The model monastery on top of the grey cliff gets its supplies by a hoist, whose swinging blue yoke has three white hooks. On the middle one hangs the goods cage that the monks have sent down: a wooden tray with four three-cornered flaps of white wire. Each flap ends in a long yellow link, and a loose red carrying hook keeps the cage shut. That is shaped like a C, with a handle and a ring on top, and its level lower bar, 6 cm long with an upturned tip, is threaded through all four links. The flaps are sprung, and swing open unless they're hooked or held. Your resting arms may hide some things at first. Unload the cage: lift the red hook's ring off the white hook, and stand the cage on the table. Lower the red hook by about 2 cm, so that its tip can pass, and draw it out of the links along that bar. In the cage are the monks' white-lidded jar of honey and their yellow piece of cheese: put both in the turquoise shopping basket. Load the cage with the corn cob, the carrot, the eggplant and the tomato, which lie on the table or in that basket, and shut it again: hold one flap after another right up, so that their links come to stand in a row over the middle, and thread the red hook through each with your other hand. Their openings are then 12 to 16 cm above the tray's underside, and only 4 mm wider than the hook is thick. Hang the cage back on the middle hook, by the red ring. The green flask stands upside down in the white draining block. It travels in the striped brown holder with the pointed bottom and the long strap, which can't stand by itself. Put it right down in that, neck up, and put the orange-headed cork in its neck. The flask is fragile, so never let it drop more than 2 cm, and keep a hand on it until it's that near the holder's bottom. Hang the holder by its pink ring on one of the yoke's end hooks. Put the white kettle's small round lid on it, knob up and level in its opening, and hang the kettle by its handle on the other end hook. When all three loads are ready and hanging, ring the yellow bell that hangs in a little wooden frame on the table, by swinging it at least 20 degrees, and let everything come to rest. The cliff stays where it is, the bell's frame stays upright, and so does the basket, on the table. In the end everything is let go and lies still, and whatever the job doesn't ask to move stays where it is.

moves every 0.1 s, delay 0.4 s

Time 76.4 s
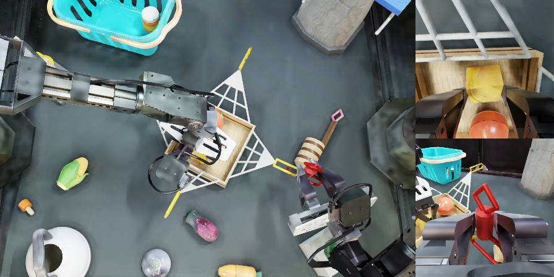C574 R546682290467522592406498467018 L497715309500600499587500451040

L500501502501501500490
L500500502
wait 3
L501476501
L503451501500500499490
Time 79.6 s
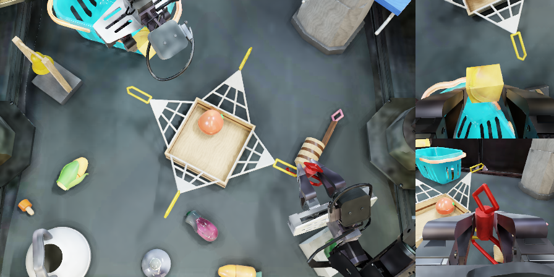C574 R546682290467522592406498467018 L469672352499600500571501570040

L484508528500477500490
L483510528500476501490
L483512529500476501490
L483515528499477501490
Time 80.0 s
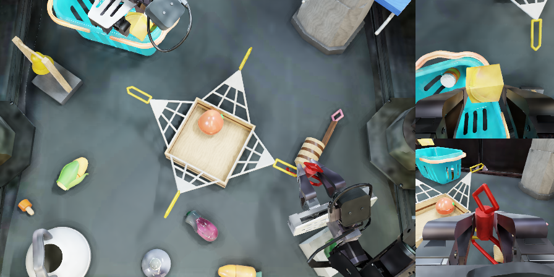C574 R546682290467522592406498467018 L463673361499600501550500587040

L483516528499477502490
L483515529499477502490
L485512529500477501490
L486512528500477500490
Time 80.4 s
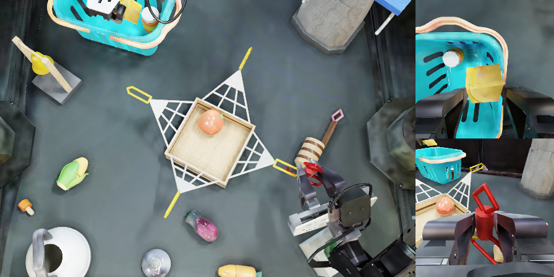C574 R546682290467522592406498467018 L457675370499600501524499597040

L487513526500477500490
L489524522500482500490
L489535518500487501490
L492534512499491501490
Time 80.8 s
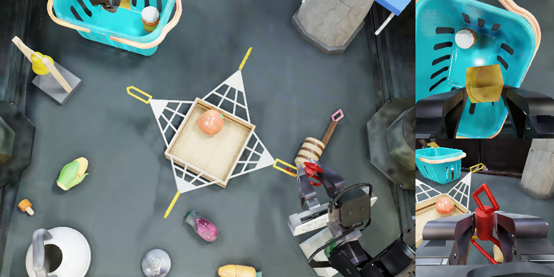C574 R546682290467522592406498467018 L451678379498600500496500600040

L495536507499495501490
L497542504
L498548502
L497535502
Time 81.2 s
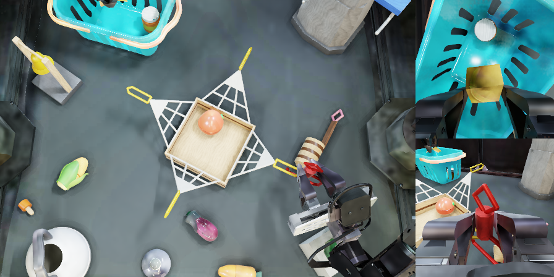C574 R546682290467522592406498467018 L447686384499600500480499598040

L497534502
L496535502
L496537501
L496532501
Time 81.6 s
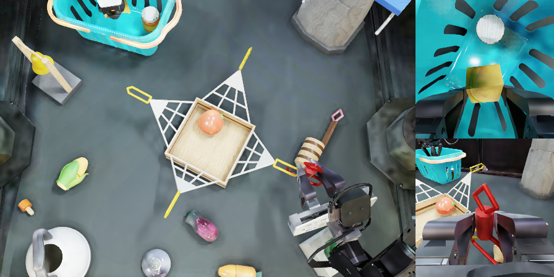C574 R546682290467522592406498467018 L447698385498600500479500598040

L496524502
L497521502
L497520501
L496518501
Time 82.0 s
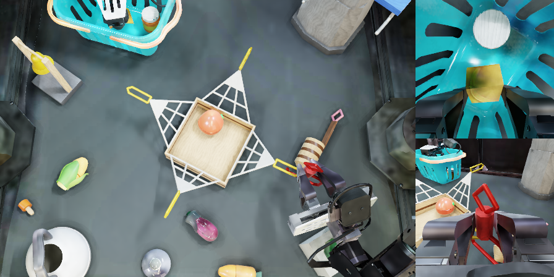C574 R546682290467522592406498467018 L447708385499600500479500598040

L496516501
L496513501
L499507501499498500490
L503501501500499499490
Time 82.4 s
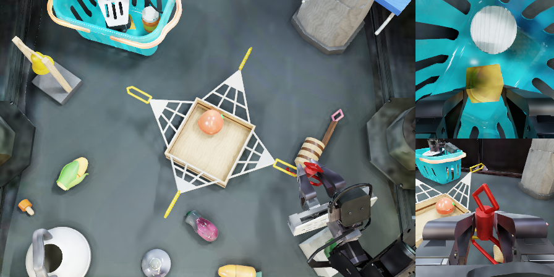C574 R546682290467522592406498467018 L447713385499600500479500598040

L502501501
L501501501
L501501501
L501501502
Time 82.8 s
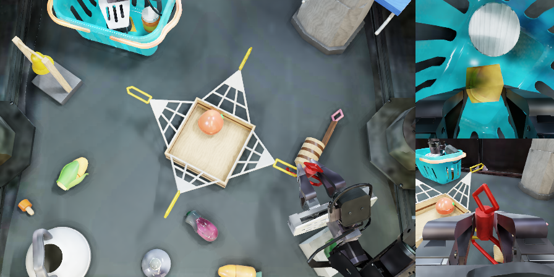C574 R546682290467522592406498467018 L447714385499600500479500598040

L501501501
L501501501
L501501501
L501502501
L501501501
hold
L501502501
L501501501
hold
L500501501500499500514
L501501501500499500513
L501501502500499499510
L501501501
L501502502
L500502502
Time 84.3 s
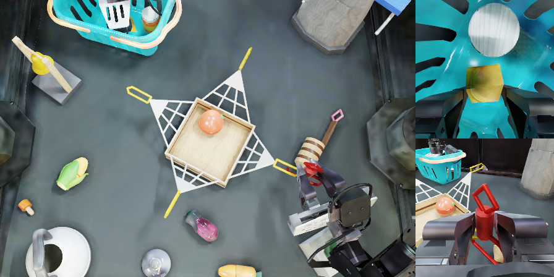C574 R546682290467522592406498467018 L448714385499600500479500598051

hold
hold
hold
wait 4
L499501500
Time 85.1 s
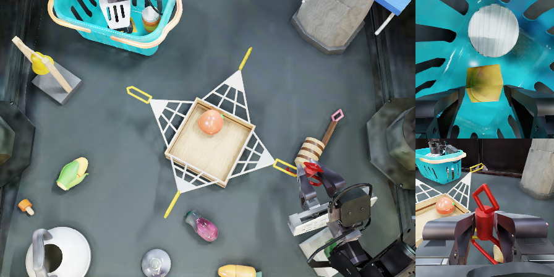C574 R546682290467522592406498467018 L448714385500600500478500598051

L499501500
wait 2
L501476501
L502451502500499499500
L504431502
L504422502502500497500
L502422493501499498500
L501423486500499499500
L498449473501492499500
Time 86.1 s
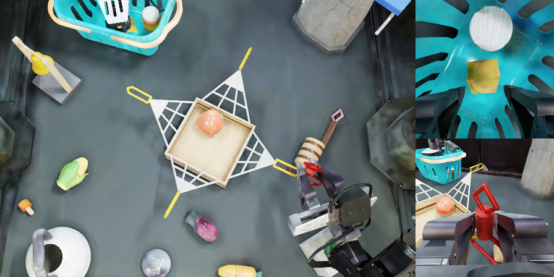C574 R546682290467522592406498467018 L448704385499600498478501597051

L495473463501486499500
L497490467501489499500
L495496466500490499500
L493499462500488499500
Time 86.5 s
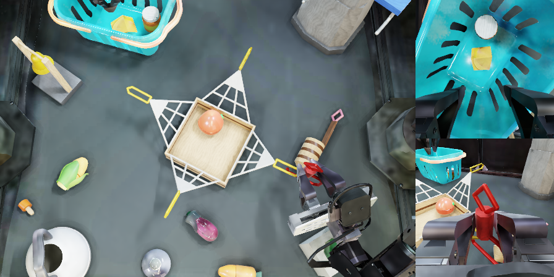C574 R546682290467522592406498467018 L447681381499600498472502596051

L493499459501487499500
L493499457501489499506
L492500456501489499506
L491501456501488499500
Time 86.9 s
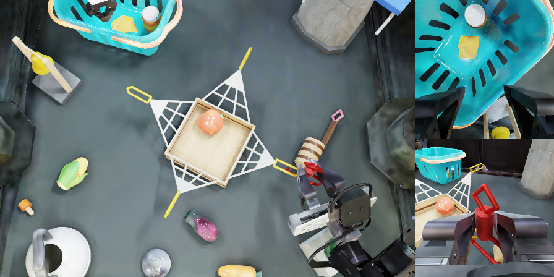C574 R546682290467522592406498467018 L444679370500600498455502589051

L494501468501492499500
L494503468501494499500
L492505464500492499500
L491506459500491499500
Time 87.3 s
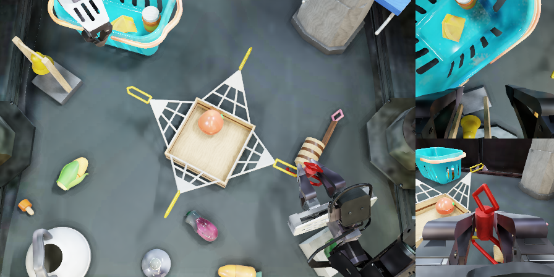C574 R546682290467522592406498467018 L441679355502600499440502580057

L493505468500494499500
L493507468500495499500
L492509465500494499500
L491511459500494499500
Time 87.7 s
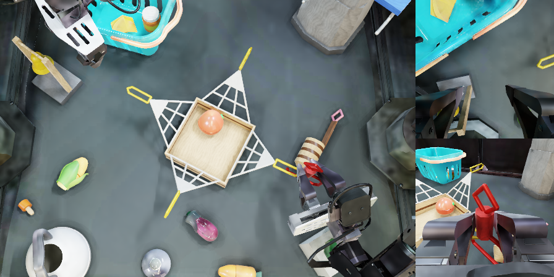C574 R546682290467522592406498467018 L439680343504600500431503572057

L493509468
L492510469500498501500
L490513467499496502500
L490515461499497501500
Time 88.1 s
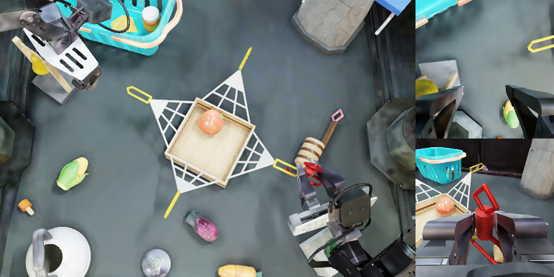C574 R546682290467522592406498467018 L437682331506600500424505565057

L492512470
L492512470500500502500
L490514467500499503500
L489516461500499503500
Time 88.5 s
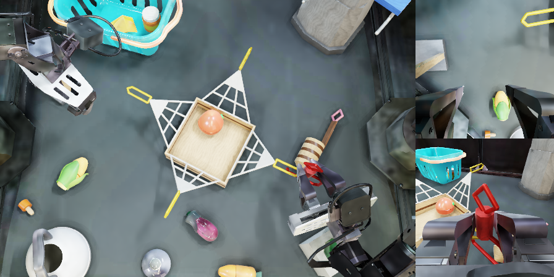C574 R546682290467522592406498467018 L434685320506600499420505560057

L491513471
L490516473500500504500
L490519474501498506500
L489520472501499507500
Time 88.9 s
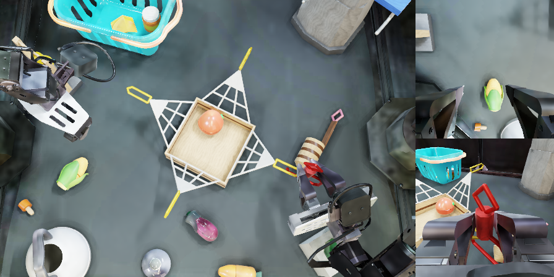C574 R546682290467522592406498467018 L432689308505600498418505557057

L491522479502501505500
L493523487502502504500
L494521492502502503500
L495519495501502502500
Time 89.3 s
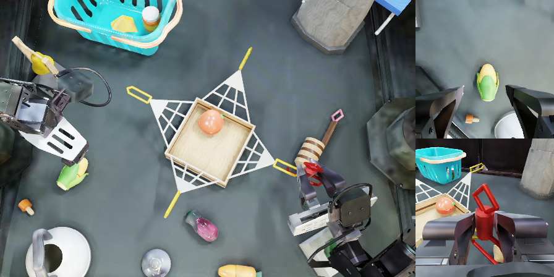C574 R546682290467522592406498467018 L429694299502600498416502554057

L495516496502503502500
L495514496501502503500
L494513496502502503500
L495511497501501502500
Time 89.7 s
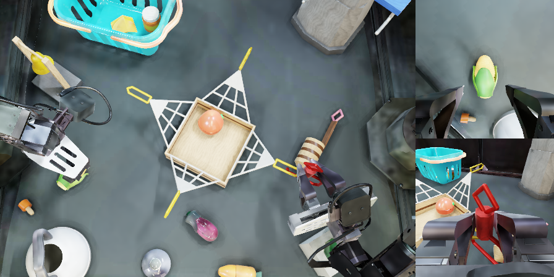C574 R546682290467522592406498467018 L428699295500600498416501555057

L497506500502502501500
L500501503
L499501502
hold
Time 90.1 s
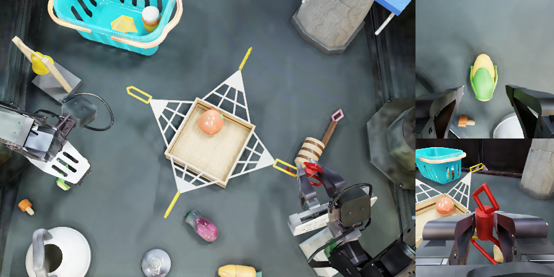C574 R546682290467522592406498467018 L428702293500600498417501555057

hold
hold
hold
hold
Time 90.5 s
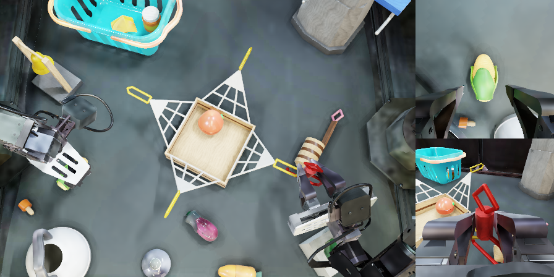C574 R546682290467522592406498467018 L428702294500600499417501556057

hold
hold
hold
hold
L499510500501501500500
